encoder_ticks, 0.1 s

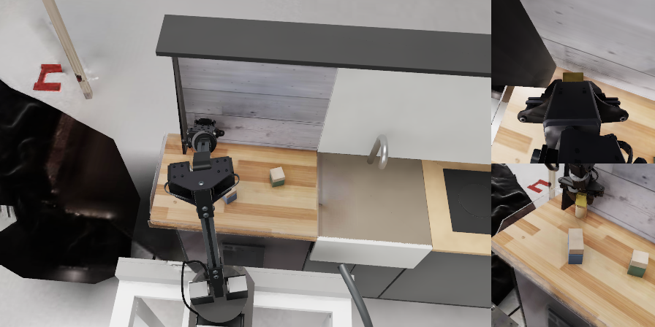R joints 11 19 23 11 19 -17, 386 77 57, 47 15 -87, 30 -95 0, 27. Camera -239 -61 995, 51 3 -86, 6 -100 0
2175,2267,2315,2171,2267,1859,27

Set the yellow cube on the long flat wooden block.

2171,2240,2309,2156,2304,1871,16
